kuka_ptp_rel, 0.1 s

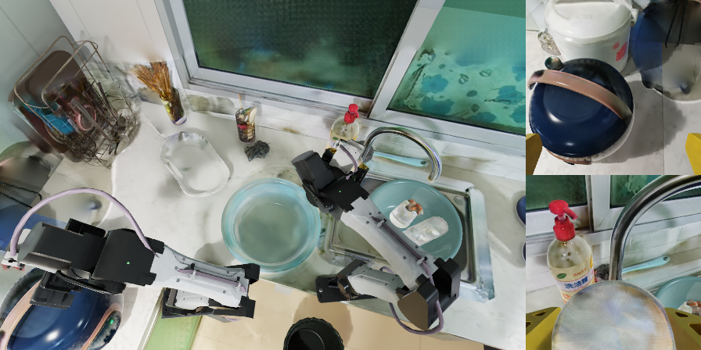R joints 32 66 61 -49 65 48, 288 -226 285, 70 -63 -34, -66 -75 5, 62. L joints 77 53 94 -79 0 0, 41 420 395, 17 79 -60, 98 -21 0, 94. Camera -120 31 972, 49 -3 -87, -8 -100 -1

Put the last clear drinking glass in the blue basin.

R: PTP_REL {A1 -1.25, A2 -0.82, A3 -0.95, A4 -2.52, A5 0.47, A6 2.87}
R: GRIP(21.2)
L: GRIP(94.0)
